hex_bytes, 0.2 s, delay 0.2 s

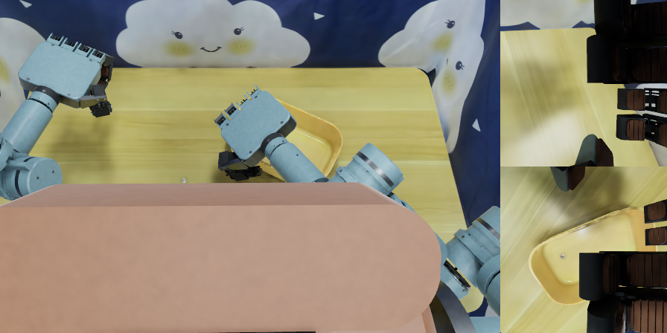R 14 703 380, 35 93 -6, 15 -12 -98, 81, tips -74 -62 116, -95 -155 118, -72 -168 115, -14 -81 61, 5 -92 51. L -292 679 497, -15 99 2, -10 -4 99, 21, tips -72 82 101, -70 109 105, -48 122 106, -12 82 60, 8 91 52. Camera 846, 1 90 44, 100 -1 0

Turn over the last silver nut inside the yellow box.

86B8048347B181183967B800800800800800800800800800800800800800800800800800800800800800DA9800800800800800800800800800800800800800800800
